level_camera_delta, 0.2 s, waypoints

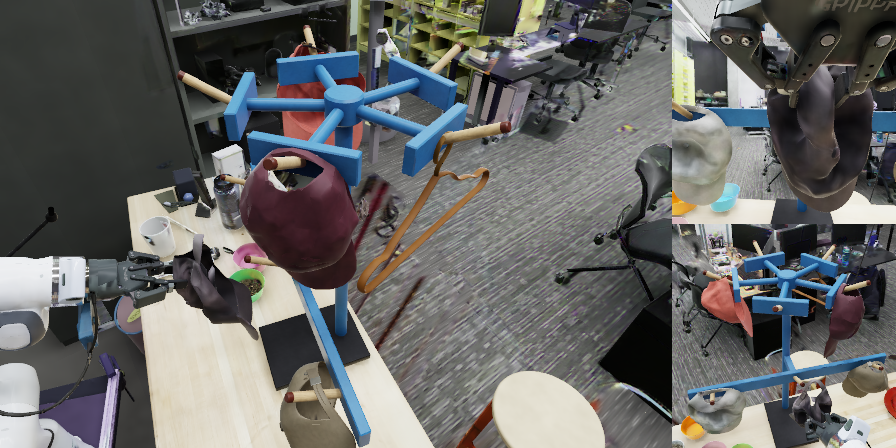R -320 636 552, 82 40 40, 44 0 -90, 41. Camera 1039, 0 67 75, 100 0 0

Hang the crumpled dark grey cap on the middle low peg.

R514526513501495500461
